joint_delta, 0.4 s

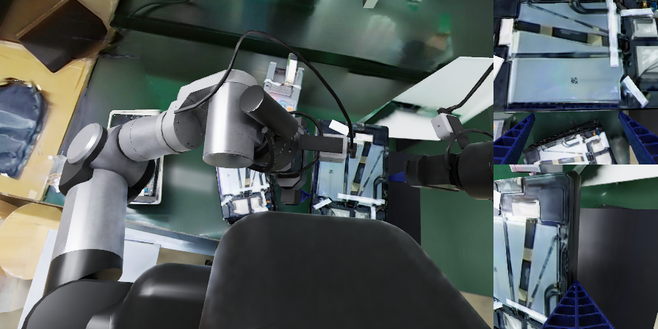R joints -79 -117 71 -129 -124 60 -63, 270 -269 311, 17 36 -92, 1 -93 -37, 0. L joints -67 30 -36 -118 77 90 94, 275 -97 308, -4 -59 -80, -100 6 1, 103. Camera 134 27 895, 24 2 -97, 7 -100 0

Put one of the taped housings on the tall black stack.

R509465526506465490441500 L487467478517479459498501
